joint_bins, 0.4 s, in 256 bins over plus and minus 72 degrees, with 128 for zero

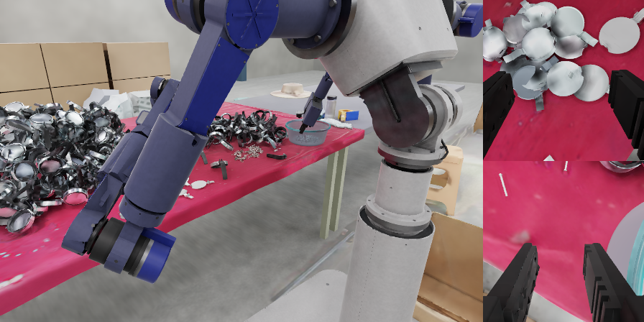R joints -49 65 85 -124 27 100 -24, 469 -335 107, 40 8 -91, 65 -73 22, 22. L joints 43 63 -52 -127 -17 79 2, 411 307 161, 57 -29 -77, -70 -66 -27, 44. Camera -404 652 483, 74 -56 -38, -60 -80 -1

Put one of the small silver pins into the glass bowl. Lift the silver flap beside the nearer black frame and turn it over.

162 148 104 183 121 147 111 63 87 144 152 162 94 156 157 137
